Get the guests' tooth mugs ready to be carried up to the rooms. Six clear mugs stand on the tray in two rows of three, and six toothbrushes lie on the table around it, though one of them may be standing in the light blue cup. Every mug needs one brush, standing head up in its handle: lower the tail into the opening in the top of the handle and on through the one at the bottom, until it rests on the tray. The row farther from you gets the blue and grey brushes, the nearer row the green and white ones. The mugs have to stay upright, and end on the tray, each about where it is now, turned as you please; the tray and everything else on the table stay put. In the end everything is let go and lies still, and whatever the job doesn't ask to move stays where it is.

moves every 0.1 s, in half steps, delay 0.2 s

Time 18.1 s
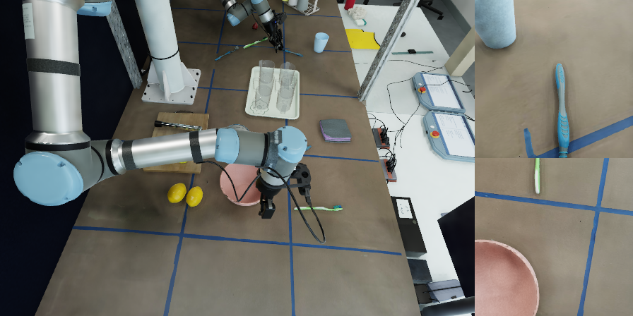C555 R520696343488599504505505400088 L570746618551582475456501410018

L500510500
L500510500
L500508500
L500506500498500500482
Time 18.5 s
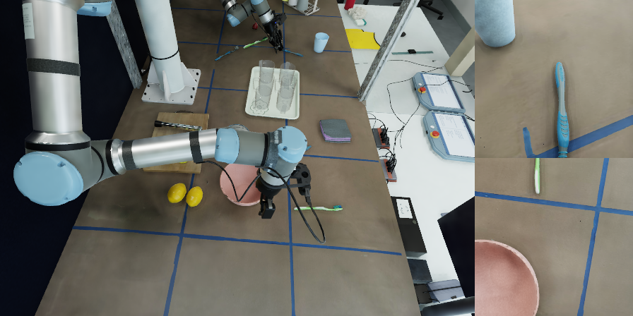C555 R520696343488599504505505400088 L570747618551582475456501410018

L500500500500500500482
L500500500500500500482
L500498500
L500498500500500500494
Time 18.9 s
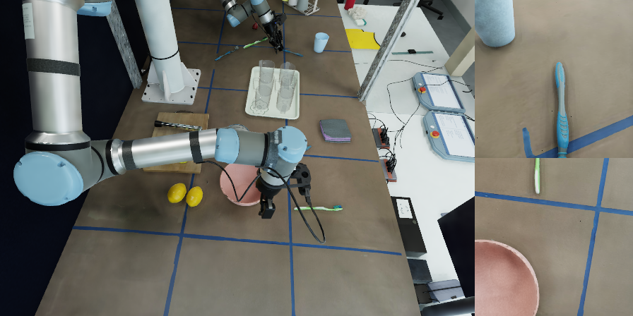C555 R520696343488599504505505400088 L570747618551582475456500410006

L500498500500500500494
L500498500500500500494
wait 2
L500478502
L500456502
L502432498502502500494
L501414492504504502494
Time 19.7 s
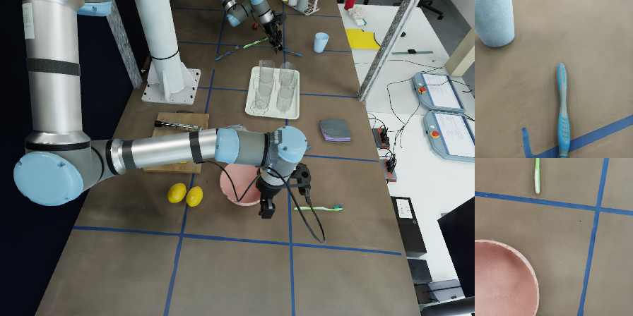C555 R520696343488599504505505400088 L569746618551582475456500410006

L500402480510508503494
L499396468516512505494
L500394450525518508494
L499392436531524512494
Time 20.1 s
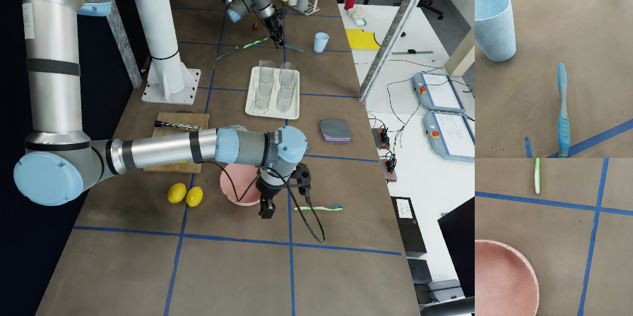C555 R520696343488599504505505400088 L570736617550583476454502411006

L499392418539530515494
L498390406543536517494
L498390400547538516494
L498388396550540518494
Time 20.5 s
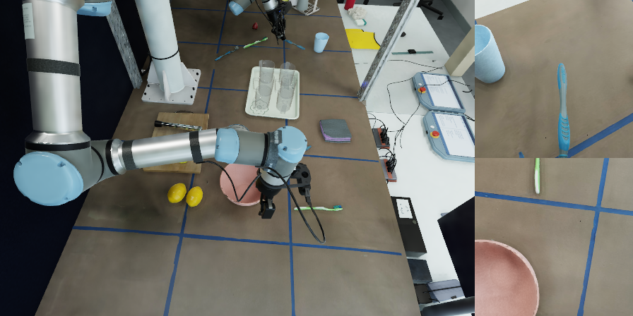C555 R520696343488599504505505400088 L570723609544588483444512418006

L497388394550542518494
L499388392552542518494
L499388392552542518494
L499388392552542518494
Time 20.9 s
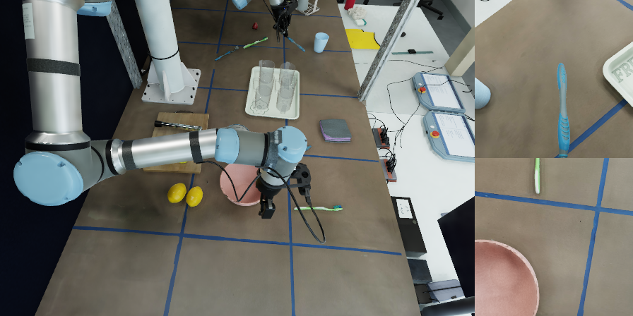C555 R520696343488599504505505400088 L569711596535594496430523432006

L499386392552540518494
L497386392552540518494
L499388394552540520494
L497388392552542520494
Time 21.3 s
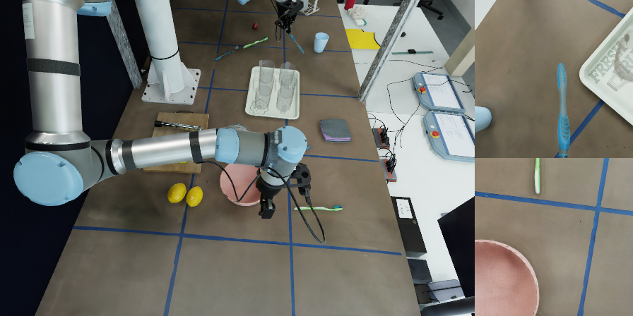C555 R520696343488599504505505400088 L569698583529595511418530451006

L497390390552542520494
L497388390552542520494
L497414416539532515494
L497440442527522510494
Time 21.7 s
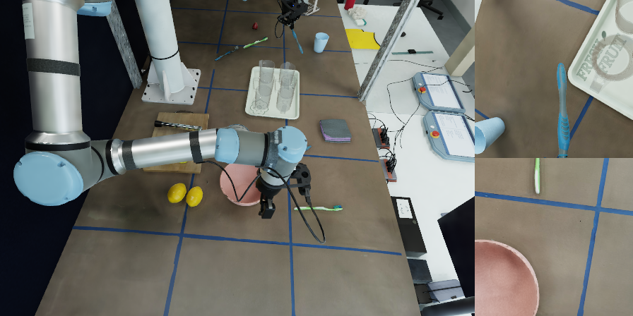C555 R520696343488599504505505400088 L570684571524593527409532473006

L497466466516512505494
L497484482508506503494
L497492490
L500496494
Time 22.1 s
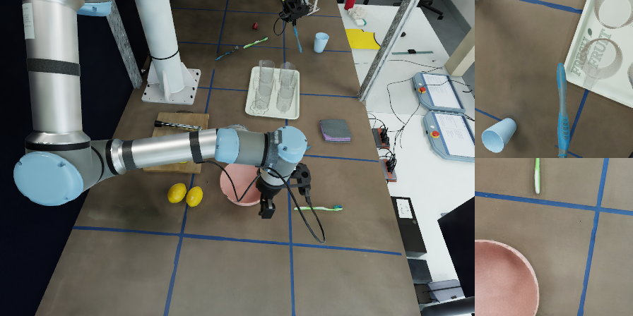C555 R520696343488599504505505400088 L569677564523591535406530484006

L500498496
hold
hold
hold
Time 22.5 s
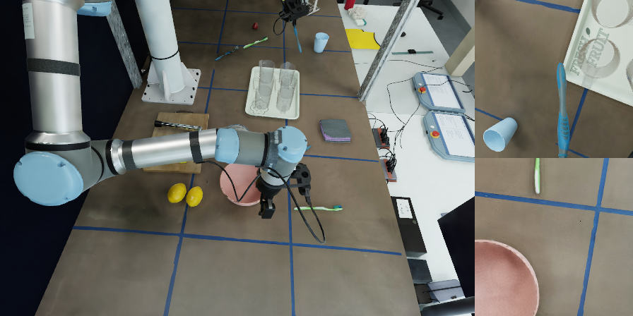C555 R520696343488599504505505400088 L569677563523590536406530485006

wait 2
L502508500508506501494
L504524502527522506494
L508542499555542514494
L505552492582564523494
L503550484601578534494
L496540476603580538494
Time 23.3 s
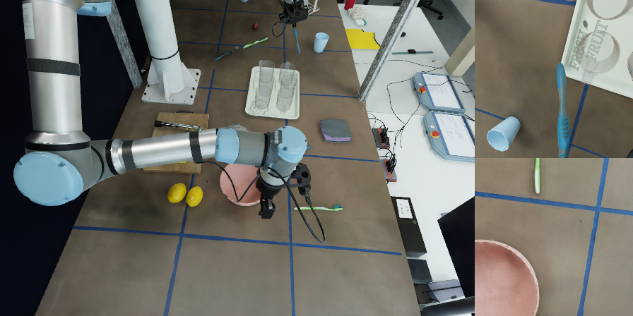C555 R520696343488599504505505400088 L570680563525586545404528499006

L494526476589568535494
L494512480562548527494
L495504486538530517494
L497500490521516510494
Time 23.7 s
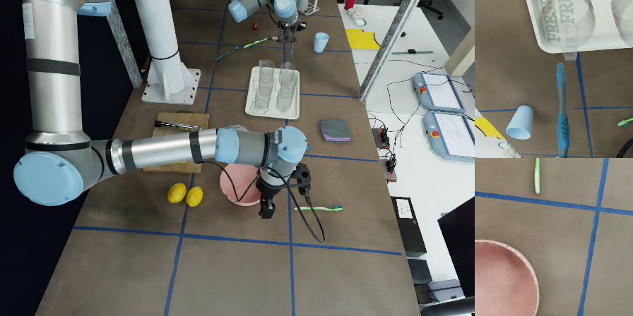C555 R520696343488599504505505400088 L570685561531567568407507537006

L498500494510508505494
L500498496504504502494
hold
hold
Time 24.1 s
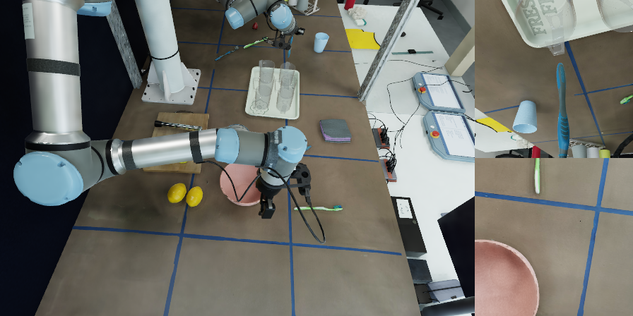C555 R520696343488599504505505400088 L569686560533562571410500543006

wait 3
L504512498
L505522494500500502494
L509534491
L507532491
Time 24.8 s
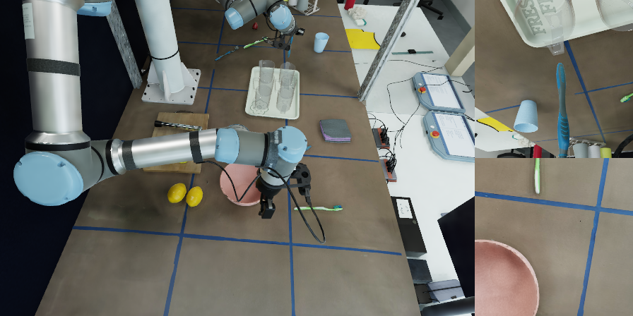C555 R520696343488599504505505400088 L570686560534562571410499544006

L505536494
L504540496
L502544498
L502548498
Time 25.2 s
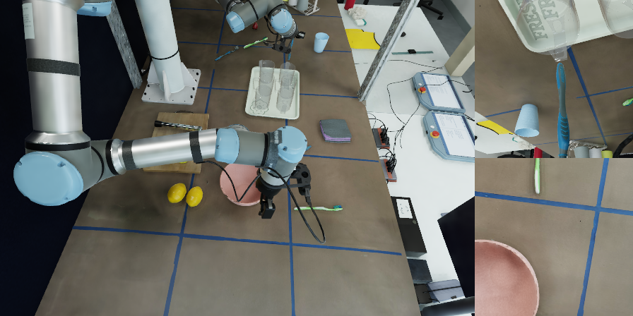C555 R520696343488599504505505400088 L571690559533562571410499544006

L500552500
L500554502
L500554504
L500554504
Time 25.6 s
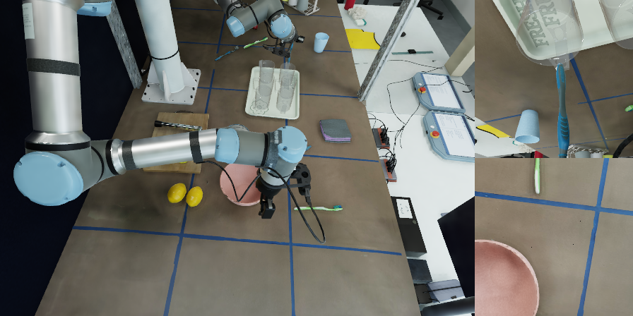C555 R520696343488599504505505400088 L571695558534562571410499544006

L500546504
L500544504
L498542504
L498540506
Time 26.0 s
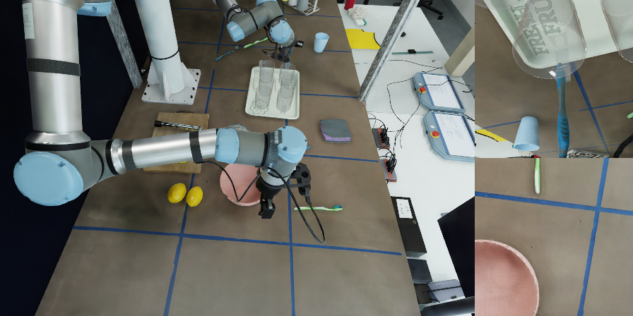C555 R520696343488599504505505400088 L571700558534562571410499544006

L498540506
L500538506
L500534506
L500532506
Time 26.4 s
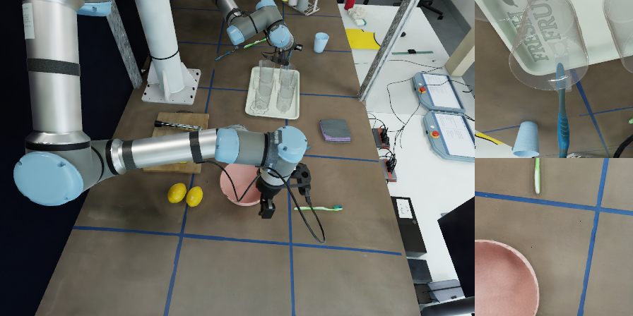C555 R520696343488599504505505400088 L571704558534562571410499544006

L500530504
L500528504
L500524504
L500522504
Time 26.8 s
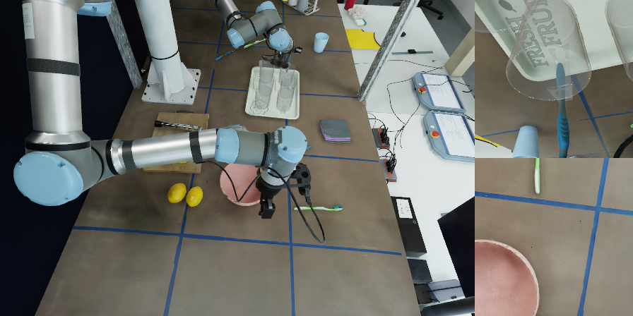C555 R520696343488599504505505400088 L571708558534562571410499544006

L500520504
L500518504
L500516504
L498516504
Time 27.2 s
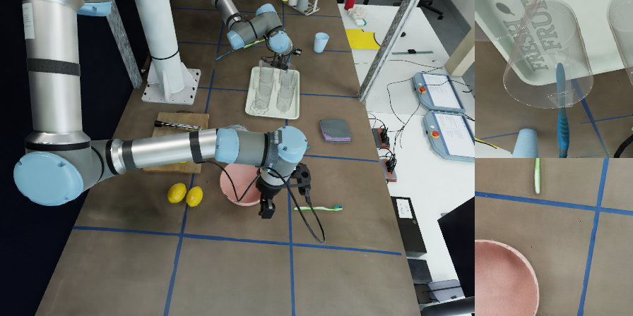C555 R520696343488599504505505400088 L571710558533562571410499544006

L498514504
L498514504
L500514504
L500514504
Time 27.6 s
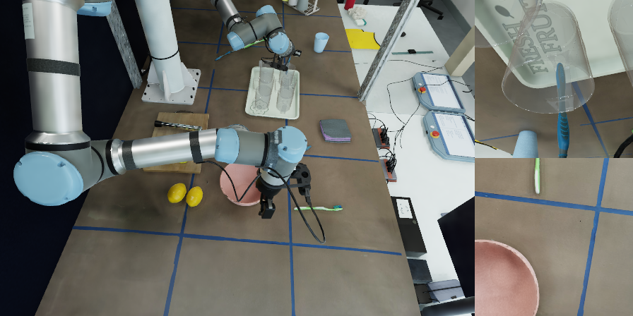C555 R520696343488599504505505400088 L570711558533562571410499544006

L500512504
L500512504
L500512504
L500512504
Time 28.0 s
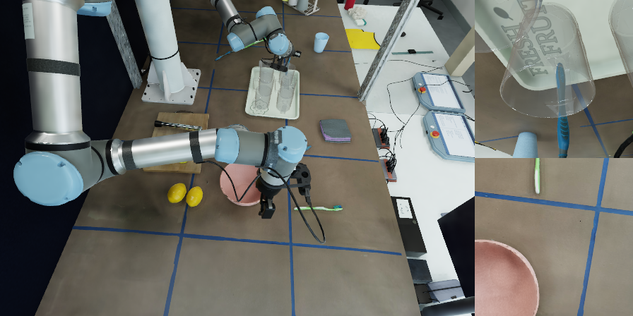C555 R520696343488599504505505400088 L571712558533562571410499544006

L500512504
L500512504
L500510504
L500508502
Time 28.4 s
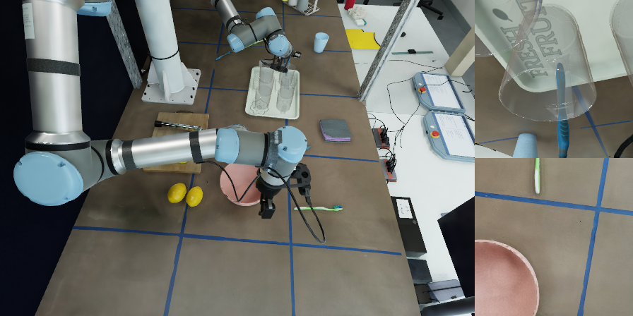C555 R520696343488599504505505400088 L571713558533562571410499544006

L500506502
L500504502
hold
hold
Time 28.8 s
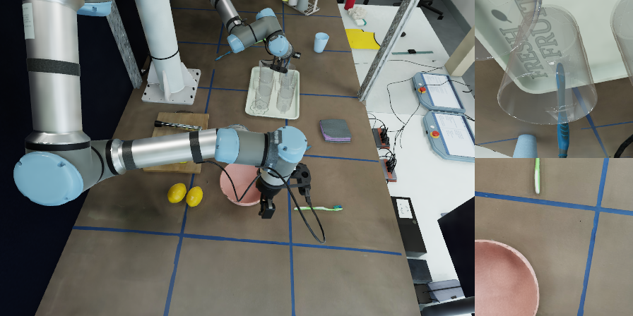C555 R520696343488599504505505400088 L571714558533562571410498544006

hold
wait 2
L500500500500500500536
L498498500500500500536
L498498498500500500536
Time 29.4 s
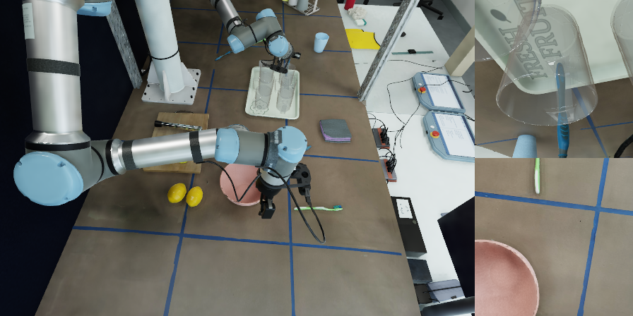C555 R520696343488599504505505400088 L571714558533562571410498544006

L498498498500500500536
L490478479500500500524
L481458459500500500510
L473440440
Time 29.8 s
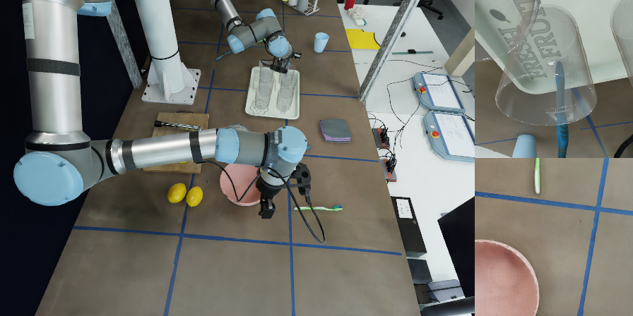C555 R520696343488599504505505400088 L570714558533562571410498543042

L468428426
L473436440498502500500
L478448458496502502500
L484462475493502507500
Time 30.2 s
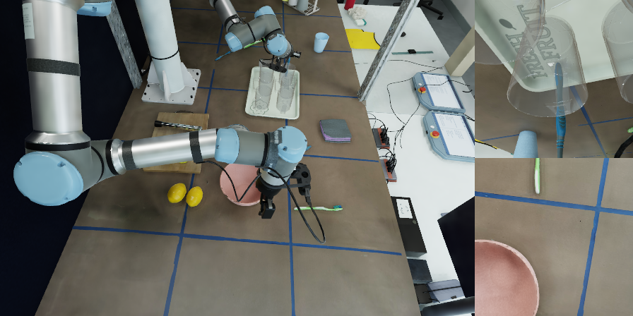C555 R520696343488599504505505400088 L567707551533562571410498543042

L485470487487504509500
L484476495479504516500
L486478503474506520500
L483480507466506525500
